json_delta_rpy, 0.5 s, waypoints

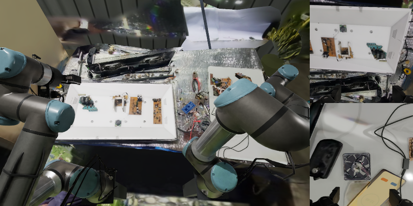R 418 -621 140, 7 -1 -100, -23 97 -3, 88. L 369 361 442, 49 -2 -87, -1 100 -2, 88. Camera -93 6 1002, 53 -2 -85, -4 -100 0

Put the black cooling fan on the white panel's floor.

{"right": {"position": {"x": -14.7, "y": -25.5, "z": -61.9}, "rotation": {"roll": 1.0, "pitch": 3.9, "yaw": 2.8}}}
